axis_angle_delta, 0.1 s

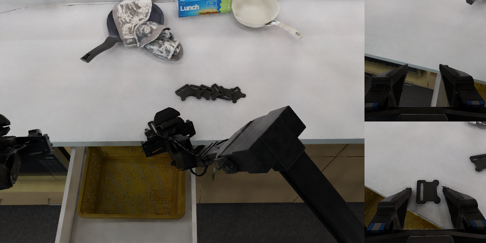R 452 98 13, 76 39 -53, 46 -89 0, 60. L 370 417 123, 78 19 -59, 23 -97 0, 58. Camera -15 15 845, 50 1 -87, -1 -100 -2

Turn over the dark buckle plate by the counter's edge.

right position: 0.0 0.1 -0.7; rotation: -0.67 0.74 0.03 0.5; gripper: 6.1
left position: 0.0 0.0 0.0; rotation: -0.27 0.96 0.03 0.1; gripper: 5.9
